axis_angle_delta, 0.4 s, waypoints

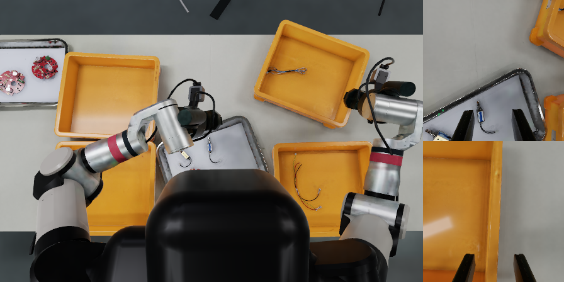R 432 -494 112, 38 -15 -91, -36 -93 1, 41. L 362 3 134, 26 -33 -91, 2 -94 34, 40. Camera 163 -9 998, 15 0 -99, -1 -100 0

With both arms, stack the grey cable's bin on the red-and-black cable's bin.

right position: 1.6 -0.5 -0.5; rotation: 0.08 -0.64 -0.76 1.3; gripper: 4.0
left position: 0.0 0.1 -0.1; rotation: 0.40 -0.36 0.85 0.1; gripper: 4.0
